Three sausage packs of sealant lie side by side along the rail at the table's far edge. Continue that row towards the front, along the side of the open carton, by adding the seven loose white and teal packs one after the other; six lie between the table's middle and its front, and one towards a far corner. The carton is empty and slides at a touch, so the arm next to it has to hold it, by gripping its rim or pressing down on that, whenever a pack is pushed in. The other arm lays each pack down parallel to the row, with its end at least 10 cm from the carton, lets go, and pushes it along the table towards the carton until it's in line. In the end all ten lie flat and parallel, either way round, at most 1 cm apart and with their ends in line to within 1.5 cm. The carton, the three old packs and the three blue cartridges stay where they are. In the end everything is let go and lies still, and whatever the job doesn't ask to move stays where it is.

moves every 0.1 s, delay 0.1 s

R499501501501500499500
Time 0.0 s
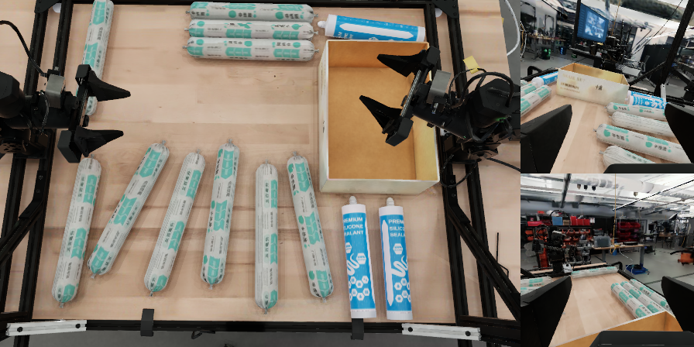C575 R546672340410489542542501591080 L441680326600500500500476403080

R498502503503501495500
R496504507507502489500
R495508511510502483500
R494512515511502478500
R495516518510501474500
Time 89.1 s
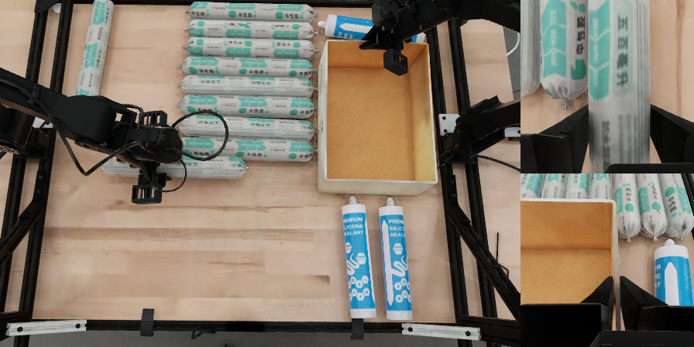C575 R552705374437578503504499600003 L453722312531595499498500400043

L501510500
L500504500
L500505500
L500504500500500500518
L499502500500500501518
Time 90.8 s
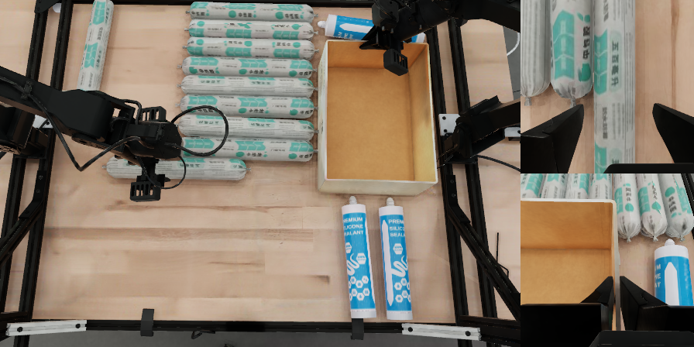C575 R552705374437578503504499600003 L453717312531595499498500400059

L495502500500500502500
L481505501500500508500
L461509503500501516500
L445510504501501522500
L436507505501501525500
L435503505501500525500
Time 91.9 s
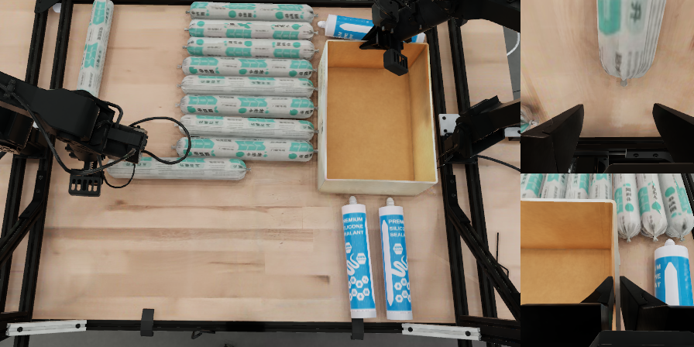C575 R552705374437578503504499600003 L413718315476597501498500400059

L500500500
hold
hold
L500504500500500500460
L500508501500500500460
L500510501500500500460
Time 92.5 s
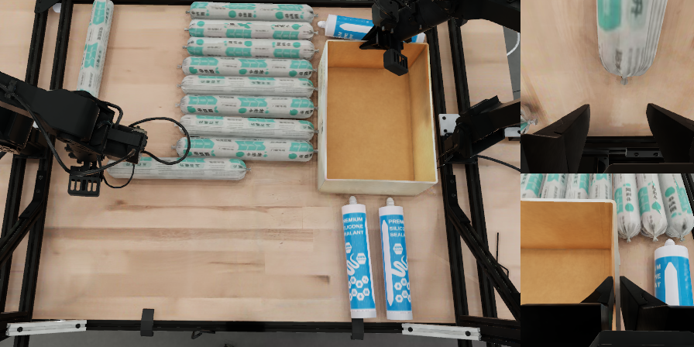C575 R552705374437578503504499600003 L413719315476597501497500400038

L500510501500500500472
L499510500500500500486
L499511500
L499511500
L500510500
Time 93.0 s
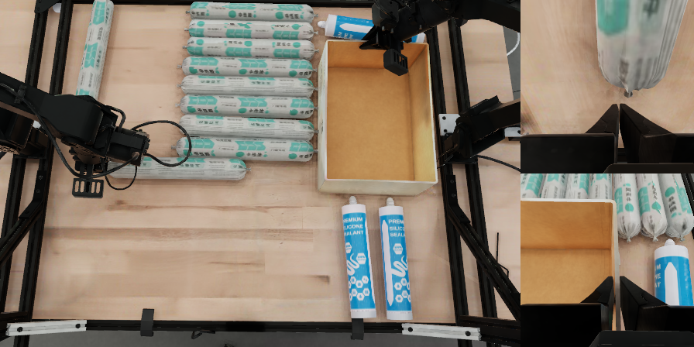C575 R552705374437578503504499600003 L413724315476597501498500400000

L503507500
L507505500
L511502499
L513501500
L518500499
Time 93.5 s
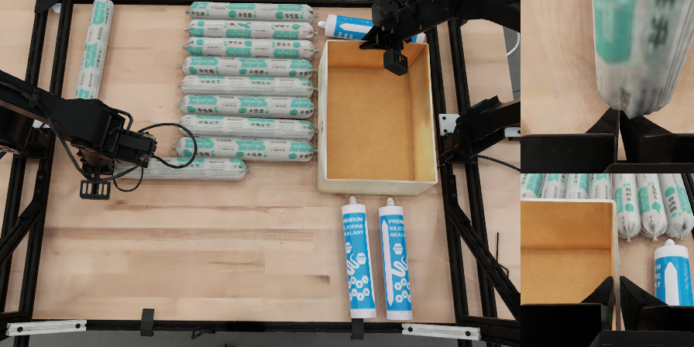C575 R552705374437578503504499600003 L415727315476597500498500400000

L524499499
L526499499
L527500499
L526500499
L526499499
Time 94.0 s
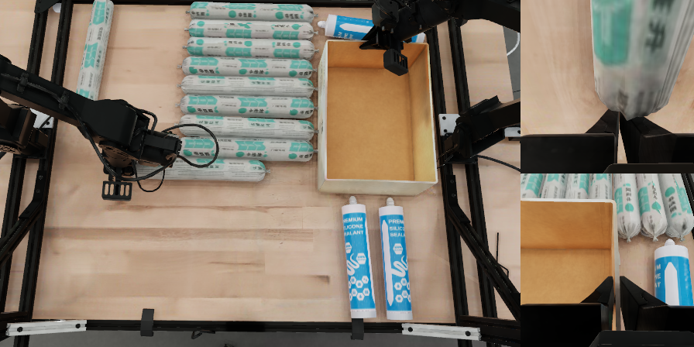C575 R552705374437578503504499600003 L427727315476597500498500400000

L525499499
L525500499
L524500499
L523499499
L523499499
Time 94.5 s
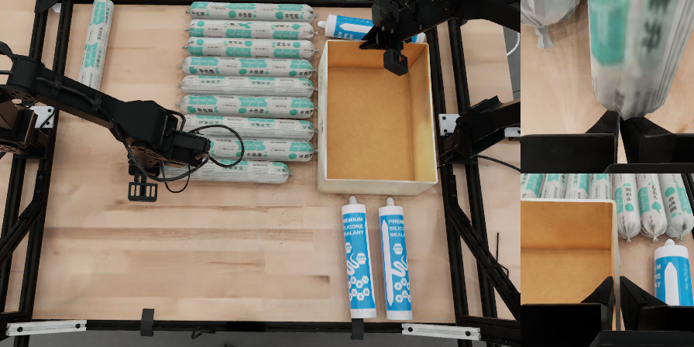C575 R552705374437578503504499600003 L439727314475597500498500400000

L523500499
L523500499
L523499499
L516500499
L510500500
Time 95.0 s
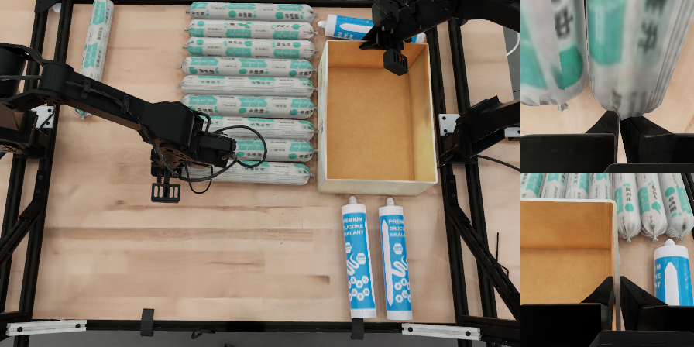C575 R552705374437578503504499600003 L449727313475597500498500400000

L501495500500500492530
L496488500500500484530
L495472501499500480540
L498457500499500480538
L499469500500500488528
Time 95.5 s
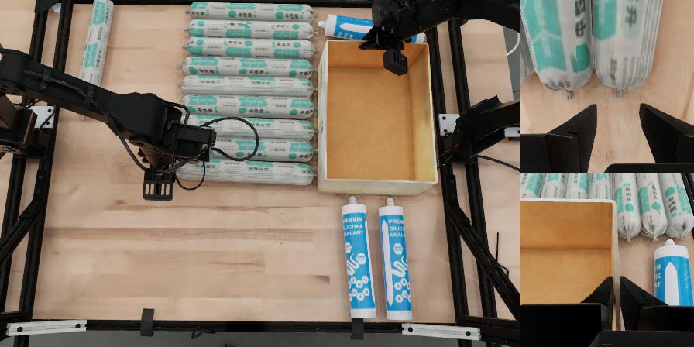C575 R552705374437578503504499600003 L450719314497600499497499400043

L499489500500500495512
hold
hold
hold
hold
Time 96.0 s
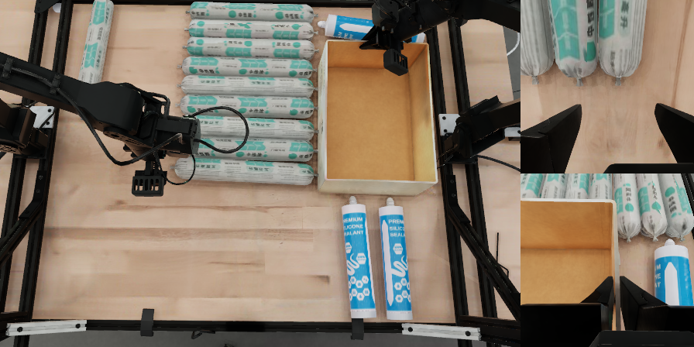C575 R552705374437578503504499600003 L449714314504600500498500400063

hold
L500500504500498500500
L500499515501493499500
L499498532501485498500
L495498546502478496500
L489498558503471495500
L481498565504467495500
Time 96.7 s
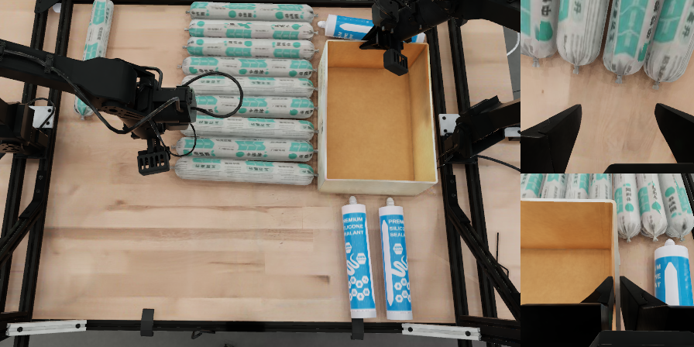C575 R552705374437578503504499600003 L448713327507600503521501402063

L473498569504463494500
L465499568504461494500
L456500565505459494500
L450501558505459495500
L448502549505461495500
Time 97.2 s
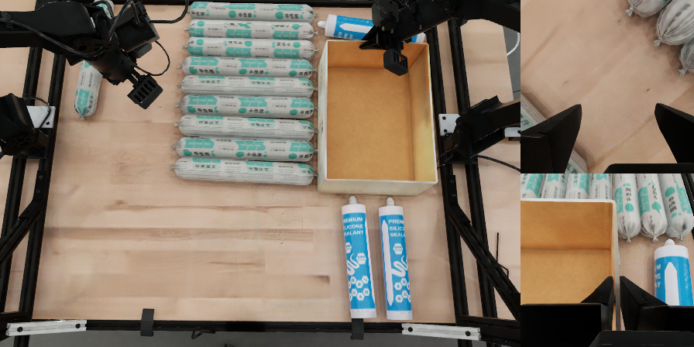C575 R552705374437578503504499600003 L432713360510598517577503436063

L448502540505464496500
L452502530505469497500
L458502521505474498500
L468502514504480498500
L480502507502488499500
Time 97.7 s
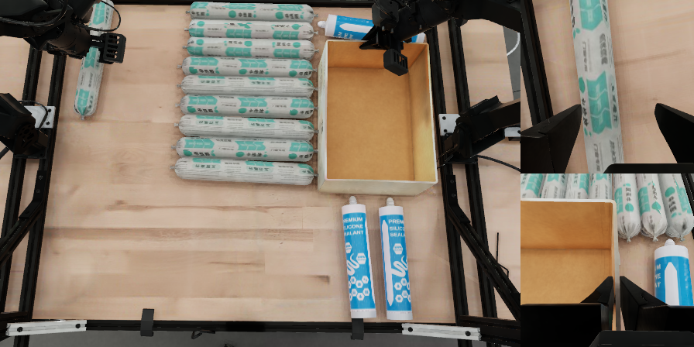C575 R552705374437578503504499600003 L409714375503595530599501486063

L492501503501495499500
hold
hold
hold
hold
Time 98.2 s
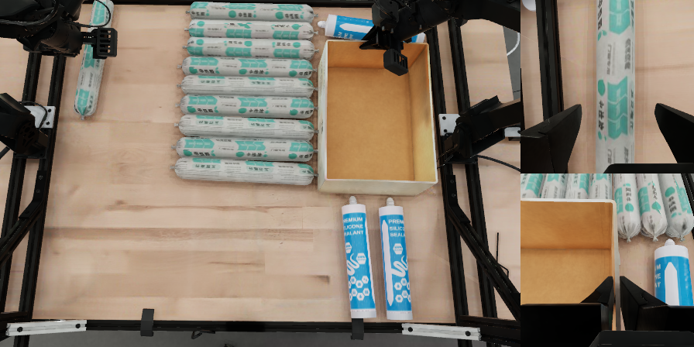C575 R552705374437578503504499600003 L406714377502595531600501493063

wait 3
L500507501
L499515504500501500500
L499524503
L500529501
L500521500
L500511500
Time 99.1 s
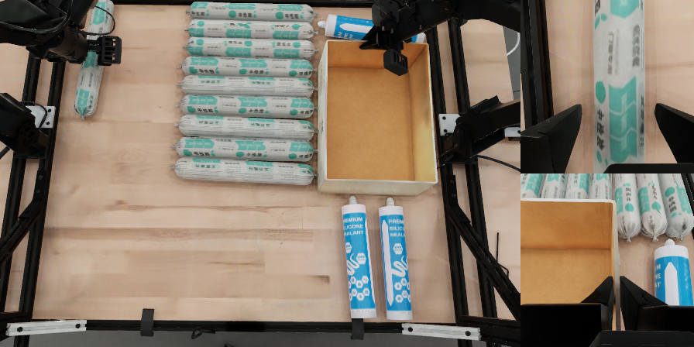C575 R552705374437578503504499600003 L405723378502595531600500492063

L500506500
L500506500
L500505500499500500460
L500503500499500500460
L500501500500500500460
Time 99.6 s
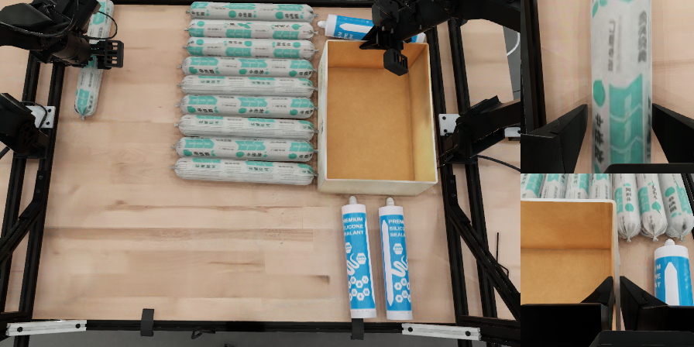C575 R552705374437578503504499600003 L405726377502595531600500492048

L500501500500500501460
L500487500500500501460
L499472500500500500460
L501462502
L501462502
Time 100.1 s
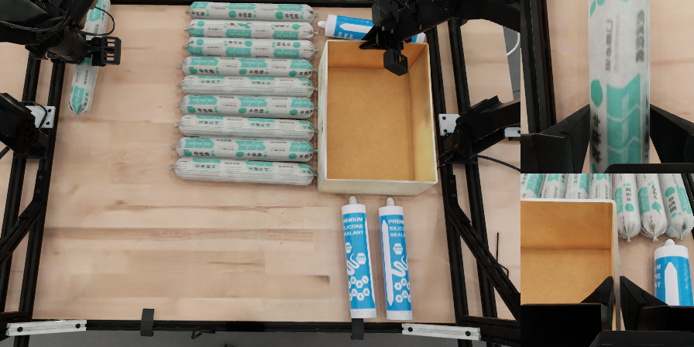C575 R552705374437578503504499600003 L405720377501595530600501492042

L502476502
L501491501
L501498501
L501498501
L501498501
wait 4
L502500500500501500490
L509499498500504500490
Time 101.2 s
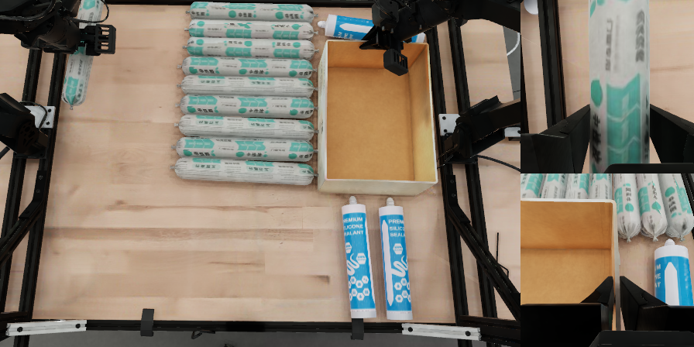C575 R552705374437578503504499600003 L406712377502595530600500492042

L518499494500509501490
L527498490500514500490
L535498486500518500490
L541498479500522500490
L546497473500525500490
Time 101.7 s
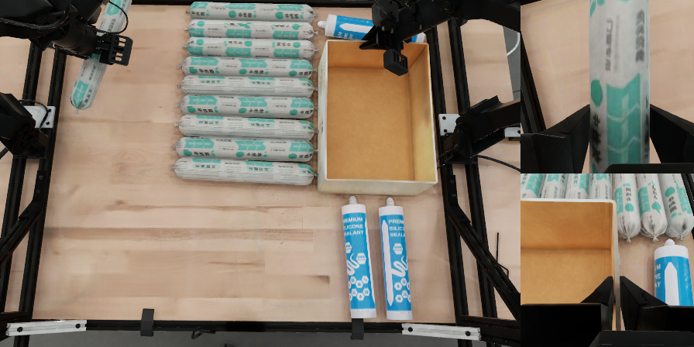C575 R552705374437578503504499600003 L417712373508595530596501471042

L548497465500526500490
L549497457500528500490
L547498450500530500490
L542499443500531500490
L538499437500531500490
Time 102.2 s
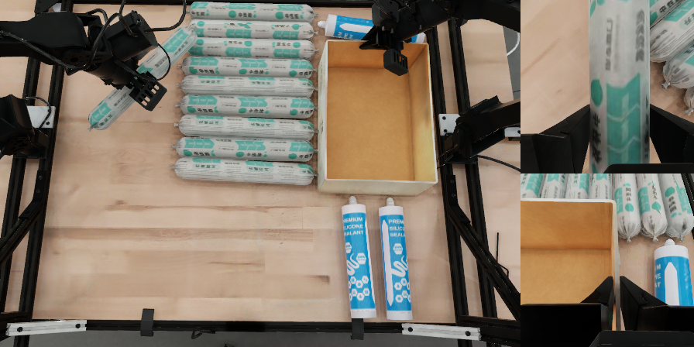C575 R552705374437578503504499600003 L440710353521595522571501430042

L532499433500530500490
L525499431500529500490
L517500432500528500490
L510500435500526500490
L505500440500523500490
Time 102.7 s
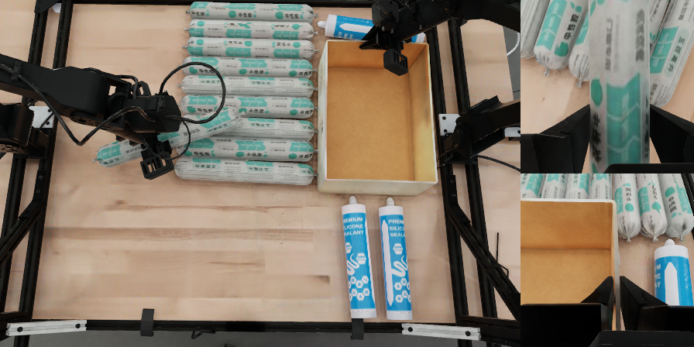C575 R552705374437578503504499600003 L453710321529595509528501404042

L501500448500520500490
L498501457500516500490
L496501468500512501490
L498500481499507501490
L499500493499503500490
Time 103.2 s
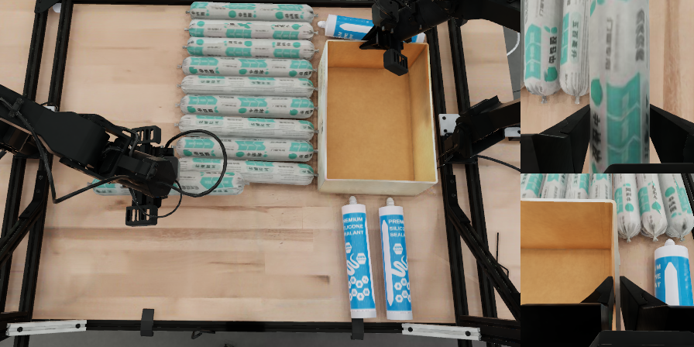C575 R552705374437578503504499600003 L453710299530595500500501400042

hold
hold
hold
hold
L500515500
L499530502
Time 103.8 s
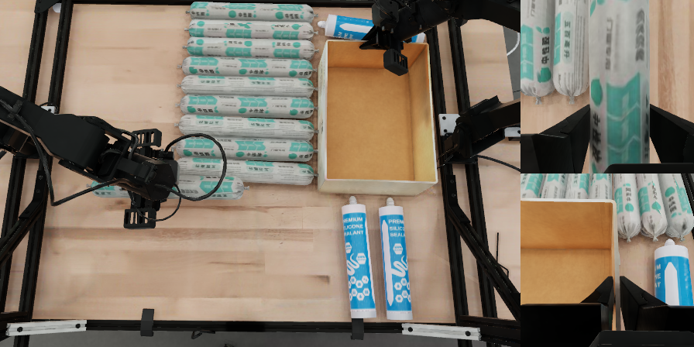C575 R552705374437578503504499600003 L453711299530595499498500400042

L499524502
L500524502
L501528502
L499524502
L499511501
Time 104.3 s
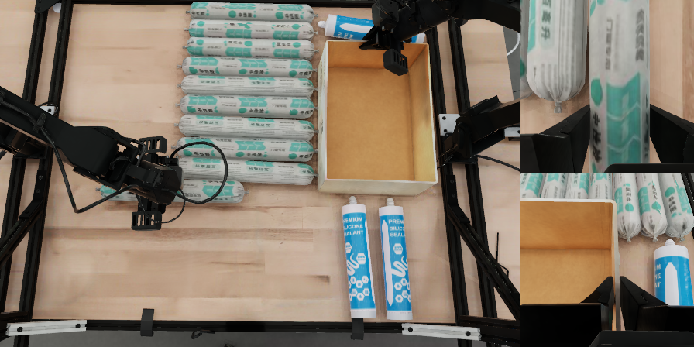C575 R552705374437578503504499600003 L453724300530595499498500400042

L500505500
L500505500
L500506500
L500504500501500500518
L499503501501500501518
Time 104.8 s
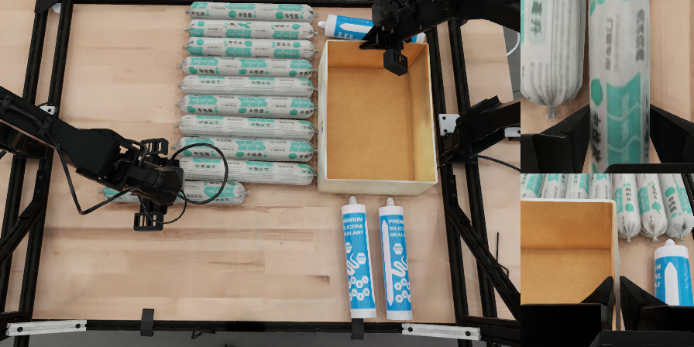C575 R552705374437578503504499600003 L453726299532595499498500400042

L497504501501500502516
L498502501
L499502500
L499502500
hold
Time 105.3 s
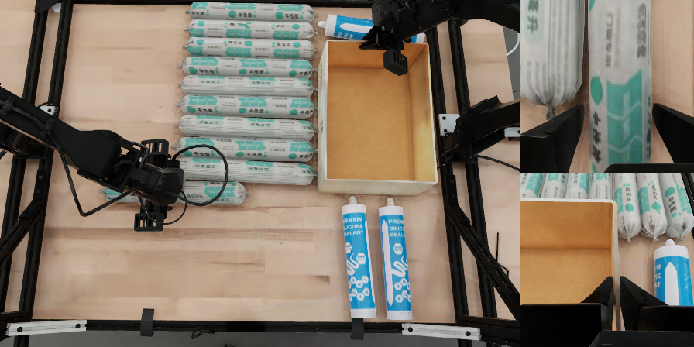C575 R552705374437578503504499600003 L453727300531595500498501400058

L499480501
L499459500
L500468500
L500489500
hold
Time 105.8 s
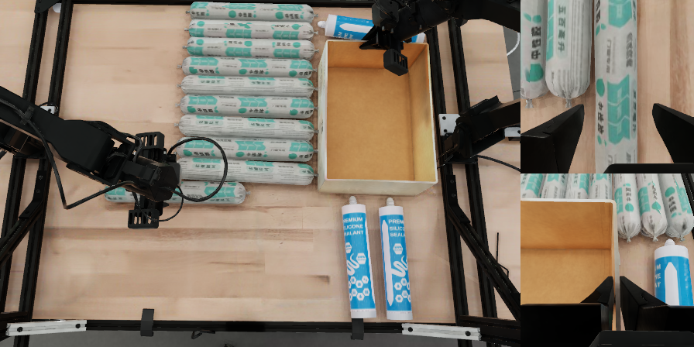C575 R552705374437578503504499600003 L453717300530595500498501400058

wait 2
L494502500499500502500
L479506500499501508500
L461509500500501515500
L446508500500502521500
L436506502501501525500
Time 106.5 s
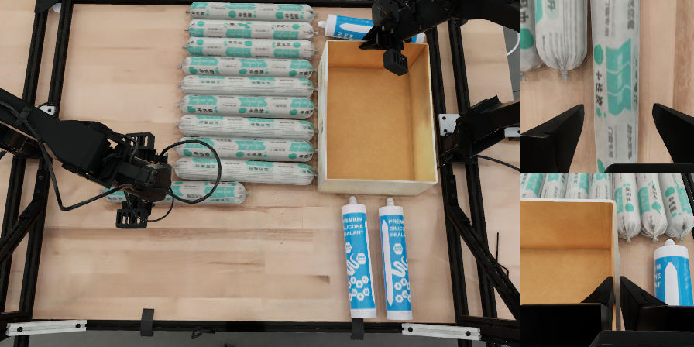C575 R552705374437578503504499600003 L443719300517599499497500400058

L434502504501500526500
L438498506502499524500
L451495506502499519500
L468495504501499513500
L488498502500500505500
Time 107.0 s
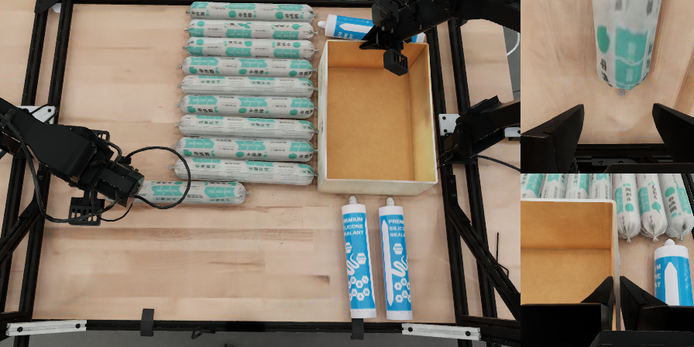C575 R552705374437578503504499600003 L414718302479598501497501400058

L497500500
hold
hold
hold
hold
L500504501500499500460
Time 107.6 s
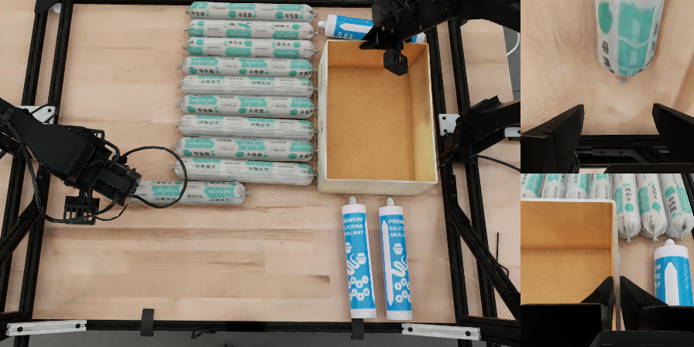C575 R552705374437578503504499600003 L413718302476597501497501400058

L500508500500500500460
L500510500500500500460
L500510500500500500473
L499510500500500500486
L500510500
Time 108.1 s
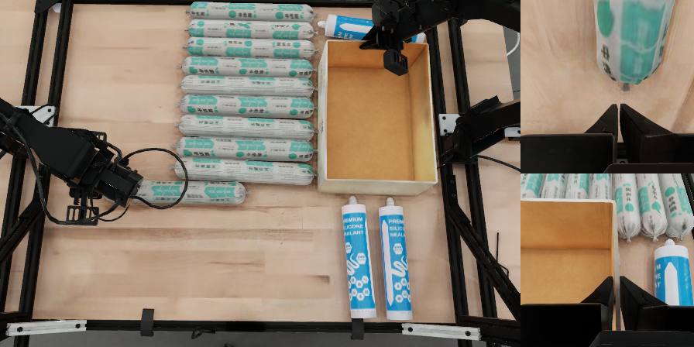C575 R552705374437578503504499600003 L412722302476597501497501400000

L499510501
L500510500
L503508500
L507506500
L510502500
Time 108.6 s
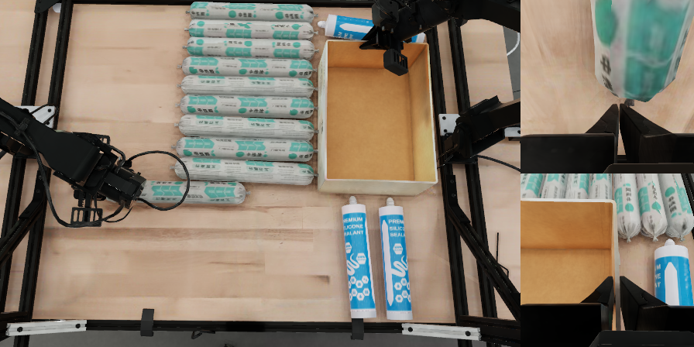C575 R552705374437578503504499600003 L413726302476597501497500400000

L512500499
L518499499
L523499500
L526500500
L525500500
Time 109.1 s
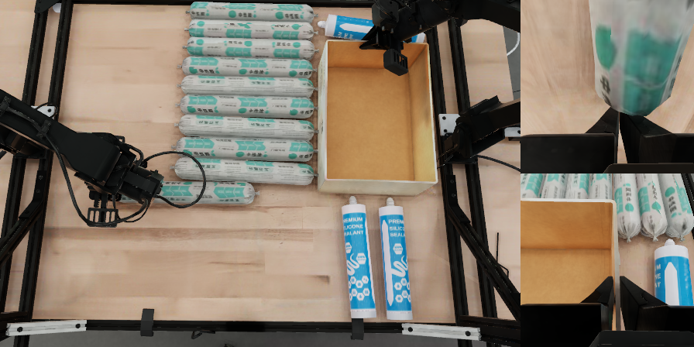C575 R552705374437578503504499600003 L421726302476597501498500400000

L525500500
L526499500
L526499500
L525499500
L523500500
